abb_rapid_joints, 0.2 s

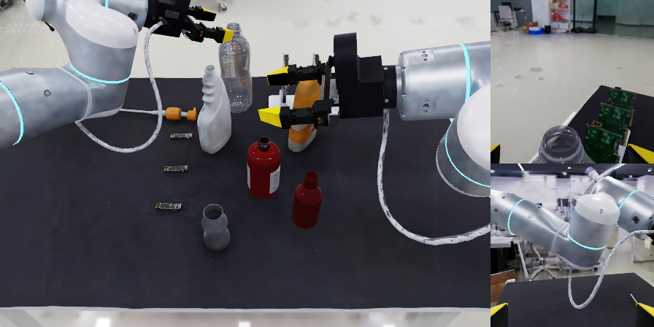R joints -12 -44 42 114 -8 80 -60, 594 -38 307, 22 95 -22, 97 -22 -1, 84. L joints 1 -63 -3 60 -24 58 90, 924 50 252, 40 -81 -43, -90 -44 -1, 84. Camera 116 19 689, 67 -2 -75, -5 -100 -2
T_ROB_R: MoveAbsJ [-12.2,-44.1,42.1,113.6,-7.8,80.3,-60.3], vmax, fine, tool0;
T_ROB_R: g_MoveTo 84.5;
T_ROB_L: MoveAbsJ [1.5,-63.5,-3.5,60.4,-23.7,58.2,90.3], vmax, fine, tool0;
T_ROB_L: g_MoveTo 83.9;

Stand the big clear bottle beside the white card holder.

T_ROB_R: g_MoveTo 84.6;
T_ROB_L: MoveAbsJ [2.6,-57.1,-3.9,66.6,-24.0,58.2,91.0], vmax, fine, tool0;
T_ROB_L: g_MoveTo 84.4;
